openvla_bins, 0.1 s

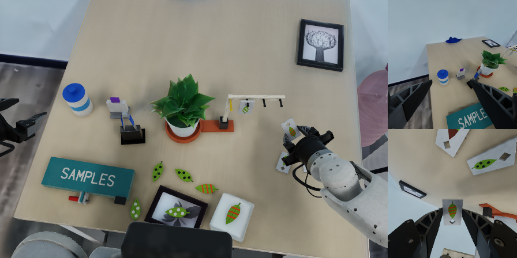R 285 7 980, -18 -46 87, -85 52 10, 38. L -393 -45 802, 39 -40 83, 89 41 -21, 80. Camera 988, 0 -43 -90

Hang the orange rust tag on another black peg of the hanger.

121 128 120 141 125 133 96 128 128 128 128 128 128 255
